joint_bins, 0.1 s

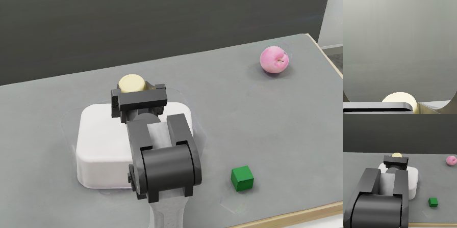R joints -25 86 17 86 1 2, 355 -163 203, 87 -41 29, -42 -91 -3, 58. Camera -399 288 971, 58 -43 -70, -60 -80 0

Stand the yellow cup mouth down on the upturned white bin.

128 128 128 128 128 128 154
